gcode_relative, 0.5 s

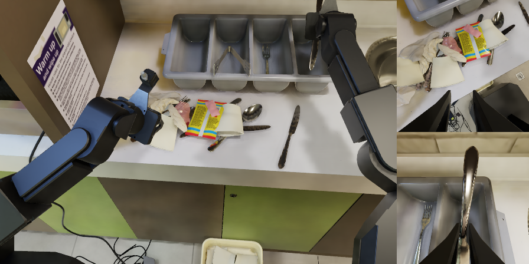R 762 -162 1057, 79 0 -61, 0 -100 0, 12. L 404 240 1062, 54 -29 -79, -46 -89 1, 29. Camera -15 80 1650, 56 8 -83, 9 -100 -4

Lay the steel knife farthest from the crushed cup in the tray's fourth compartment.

T1 G91 G1 X3.8 Y-1.6 Z-67.1 A-0.2 B9.0 C0.1 S0.0
T2 G91 G1 X0.0 Y0.0 Z0.0 A0.0 B0.0 C0.0 S29.7
